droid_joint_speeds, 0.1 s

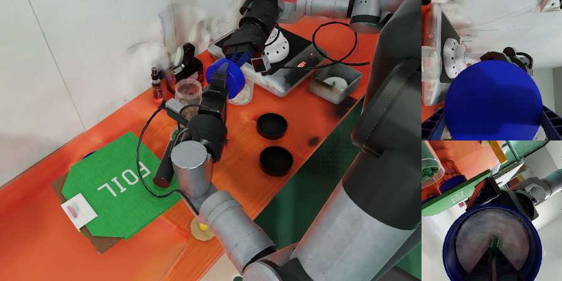R joints -49 -33 25 -53 -121 85 24, 401 -26 226, -17 94 -30, -87 0 50, 6. L joints -13 26 -16 -92 117 47 93, 397 -8 223, 42 -91 0, 0 0 100, 96. Camera 42 528 772, 38 -51 -77, -80 -59 0

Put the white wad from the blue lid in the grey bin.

[-0.01, -0.11, -0.05, 0.23, -0.06, 0.23, -0.16, 1.00, 0.00, 0.00, 0.00, 0.00, 0.00, 0.00, 0.00, 0.24]
